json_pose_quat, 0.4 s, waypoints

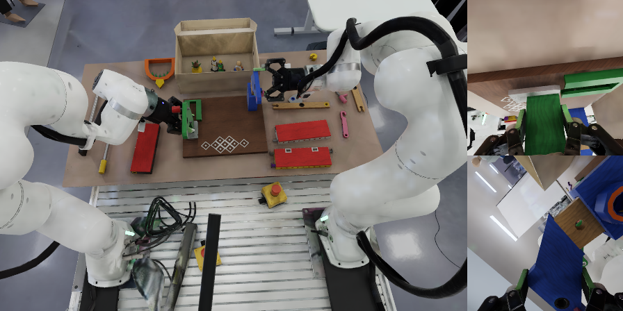R 434 -128 194, 0 100 -1, -61 -1 -79, 76. L 367 108 65, 1 -67 -74, 100 0 1, 53. Camera -193 -21 939, 43 -2 -90, -7 -100 -1
{"right": {"position": [0.434, -0.128, 0.194], "rotation": [0.666, -0.672, 0.231, 0.228], "gripper": 0.076}, "left": {"position": [0.367, 0.108, 0.065], "rotation": [0.259, 0.661, 0.658, -0.252], "gripper": 0.053}}

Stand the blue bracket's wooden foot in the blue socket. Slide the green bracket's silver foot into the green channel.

{"right": {"position": [0.433, -0.128, 0.183], "rotation": [0.665, -0.672, 0.231, 0.228], "gripper": 0.035}, "left": {"rotation": [0.260, 0.661, 0.657, -0.252], "gripper": 0.012}}
